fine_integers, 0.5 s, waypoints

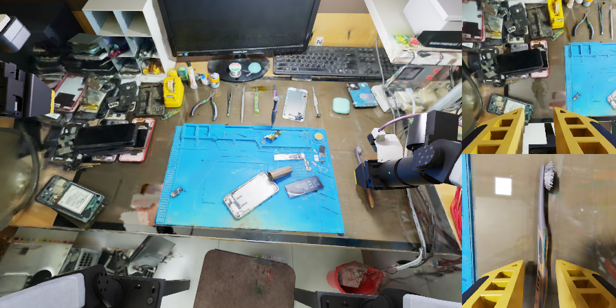R 302 -318 18, 32 4 -95, 9 -100 -1, 28. L 274 331 294, 47 -1 -89, 0 -100 1, 25. Camera 59 3 546, 48 6 -87, 7 -100 -3
30181,-31822,1825,-30733,-1363,-5020,2794,27353,33064,29387,30392,-37,7501,2460

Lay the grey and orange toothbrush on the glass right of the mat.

31858,-28796,10297,-30593,-745,-6523,2838,27361,33002,29473,30458,-8,7490,2486
